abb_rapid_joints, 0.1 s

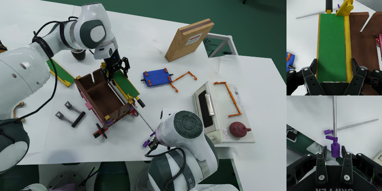R joints 8 -48 26 -149 14 105 -12, 254 -188 214, 6 -8 -99, 60 -80 10, 40. L joints -15 31 -19 -72 -21 91 117, 540 -4 220, -38 -36 -85, -61 79 -6, 73. Camera 150 11 868, 43 -18 -89, -2 -98 19
T_ROB_R: MoveAbsJ [8.4,-47.6,26.5,-149.0,13.9,104.5,-11.7], vmax, fine, tool0;
T_ROB_R: g_MoveTo 39.7;
T_ROB_L: MoveAbsJ [-15.0,31.3,-18.9,-72.1,-21.0,91.1,117.2], vmax, fine, tool0;
T_ROB_L: g_MoveTo 72.8;

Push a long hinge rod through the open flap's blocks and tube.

T_ROB_R: MoveAbsJ [8.6,-48.4,26.0,-149.5,14.5,104.6,-12.4], vmax, fine, tool0;
T_ROB_R: g_MoveTo 40.3;
T_ROB_L: g_MoveTo 32.5;
